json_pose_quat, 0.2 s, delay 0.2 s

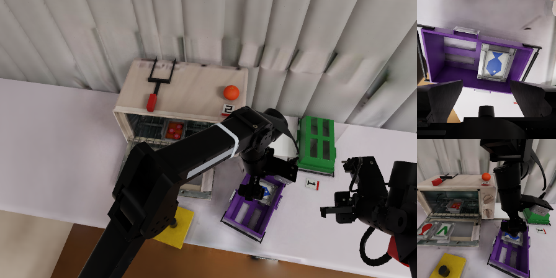R 292 -266 215, 49 9 -87, -19 98 0, 30. L 358 -93 109, -8 -26 -96, 98 -19 -3, 72. Camera 47 -2 793, 53 8 -84, 14 -99 0
{"right": {"position": [0.292, -0.266, 0.215], "rotation": [0.258, -0.094, 0.961, 0.023], "gripper": 0.030}, "left": {"position": [0.358, -0.093, 0.109], "rotation": [0.077, 0.763, 0.632, -0.113], "gripper": 0.072}}

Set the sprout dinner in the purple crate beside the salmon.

{"right": {"rotation": [0.259, -0.095, 0.961, 0.023]}, "left": {"position": [0.346, -0.069, 0.124], "rotation": [0.103, 0.647, 0.750, -0.094], "gripper": 0.076}}
